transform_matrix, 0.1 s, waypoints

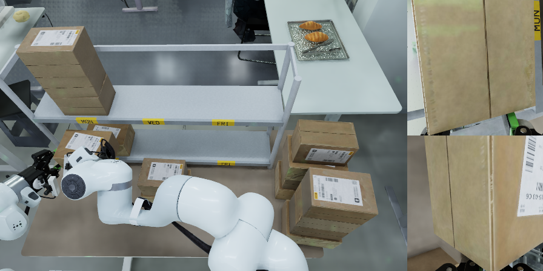R 491 209 234, 65 13 -75, 76 -7 65, 1. L 508 422 229, 85 -32 -41, -42 3 -91, 54. Camera -7 -210 1118, 56 6 -82, 2 -100 -6
right matrix: -0.031 0.759 0.650 0.491 0.989 -0.069 0.128 0.209 0.142 0.647 -0.749 0.234; gripper: 0.001
left matrix: -0.303 -0.423 0.854 0.508 -0.947 0.034 -0.320 0.422 0.106 -0.906 -0.411 0.229; gripper: 0.054

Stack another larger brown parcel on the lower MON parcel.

right matrix: -0.054 0.763 0.644 0.488 0.985 -0.063 0.158 0.218 0.161 0.643 -0.748 0.237; gripper: 0.000
left matrix: -0.327 -0.422 0.846 0.506 -0.938 0.039 -0.344 0.408 0.112 -0.906 -0.408 0.229
